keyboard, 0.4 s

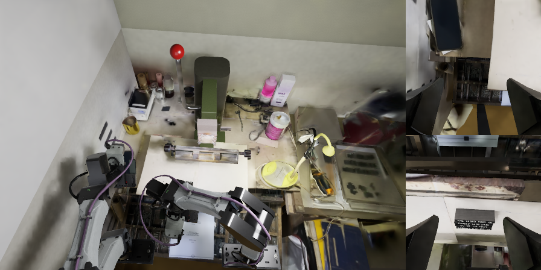R -59 895 269, 4 99 10, -100 4 9, 86. L -293 833 347, 3 71 70, 100 -1 -4, 87. Camera 947, 2 84 54, 100 -2 0

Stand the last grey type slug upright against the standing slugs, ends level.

R> a6 r11 w8 k1 e1 j1
